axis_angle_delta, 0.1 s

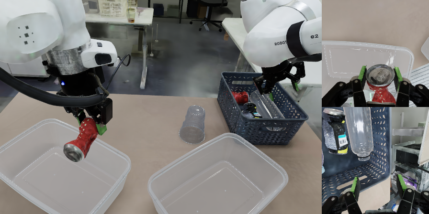R 513 -407 190, 2 -55 -84, 1 -84 55, 70. L 328 159 189, -1 -12 -99, -44 -89 12, 50. Camera -83 20 573, 79 -5 -61, -1 -100 6

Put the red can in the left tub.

right position: 0.0 -0.3 -1.9; rotation: -1.00 0.03 0.00 3.0; gripper: 6.9
left position: -1.6 1.2 -0.4; rotation: 0.86 -0.13 -0.50 3.9; gripper: 1.0
